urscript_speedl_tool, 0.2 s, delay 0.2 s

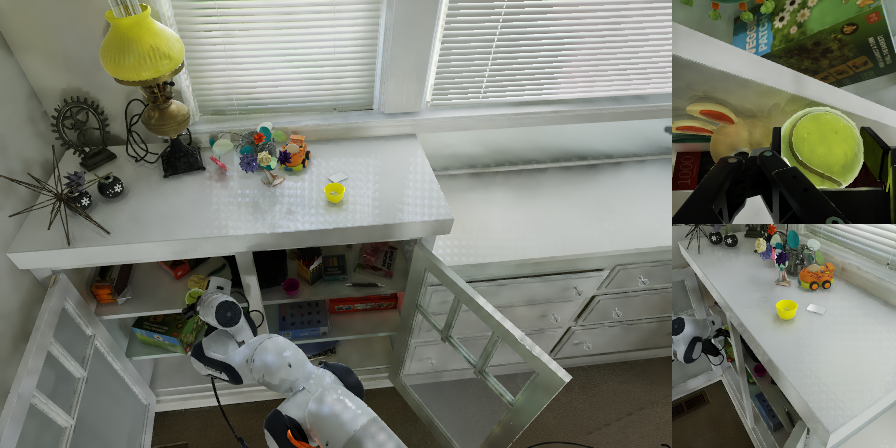R -446 1148 783, -51 65 56, -74 0 -67, 60. Camera 793, 0 71 71, 100 -1 0

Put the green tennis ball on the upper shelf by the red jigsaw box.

speedl(in_tool([0.000, 0.000, 0.000, 0.00, 0.00, 0.00]), a=5)
rq_move(36)
